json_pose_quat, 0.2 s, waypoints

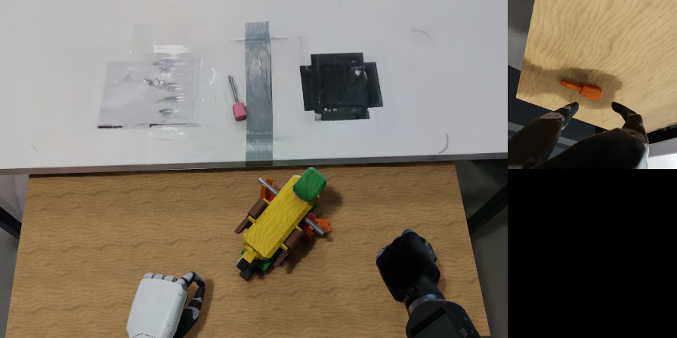R 371 -266 -13, 23 -43 -87, 80 59 -8, 44, tips 0 98 171, 1 159 187, -13 98 116, -31 103 119, -51 105 116. L 330 74 -9, 49 -71 -51, 77 7 64, 0, tips 37 101 169, 37 123 179, 37 94 119, 53 96 115, 70 102 112. Camera 126 -17 905, 42 2 -91, 4 -100 0
{"right": {"position": [0.371, -0.266, -0.013], "rotation": [0.203, 0.428, 0.869, -0.146], "gripper": 0.044, "thumb": [0.000, 0.098, 0.171], "index": [0.001, 0.159, 0.187], "middle": [-0.013, 0.098, 0.116], "ring": [-0.031, 0.103, 0.119], "little": [-0.051, 0.105, 0.116]}, "left": {"position": [0.330, 0.074, -0.009], "rotation": [0.496, 0.680, 0.539, -0.035], "gripper": 0.000, "thumb": [0.037, 0.101, 0.169], "index": [0.037, 0.123, 0.179], "middle": [0.037, 0.094, 0.119], "ring": [0.053, 0.096, 0.115], "little": [0.070, 0.102, 0.112]}}

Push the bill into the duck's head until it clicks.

{"right": {"position": [0.373, -0.277, -0.009], "rotation": [0.204, 0.359, 0.902, -0.129]}, "left": {"thumb": [0.037, 0.100, 0.170], "little": [0.070, 0.102, 0.111]}}
